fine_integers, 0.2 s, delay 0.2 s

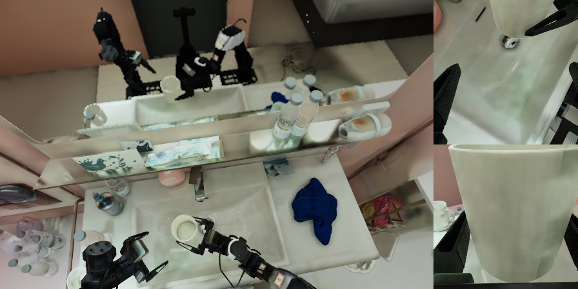R 339 110 246, 45 89 10, 89 -45 1, 78. L 289 205 291, 42 -65 -64, -84 -54 0, 100. Camera 207 24 1101, 45 -6 -89, -12 -99 0
33878,11039,24643,-14484,-8959,-16131,7789,28887,20473,29082,22154,-12133,10460,10032

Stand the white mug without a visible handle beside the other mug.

32830,12897,23384,-14194,-9252,-15736,3676,29401,18924,29658,21851,-12584,10258,10080
